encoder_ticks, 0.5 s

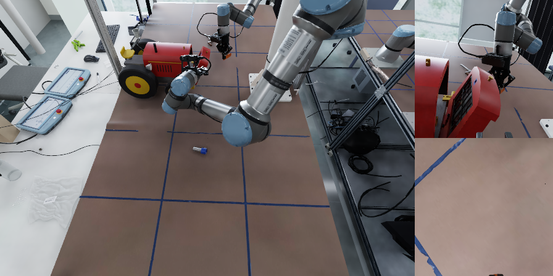R joints 26 -78 113 -75 115 23, 305 -217 82, -7 17 -98, 76 -63 -16, 5. L joints -51 -124 -70 -208 -146 -37, 452 171 279, -21 -90 -40, -98 15 16, 27. Camera 375 1114 1009, 2 -56 -83, -100 -3 0
2346,1160,3336,1195,3353,2314,5,1464,641,1249,-323,390,1632,27

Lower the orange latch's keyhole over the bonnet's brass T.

2318,1060,3407,1415,3241,1863,0,1515,672,975,167,432,1571,27
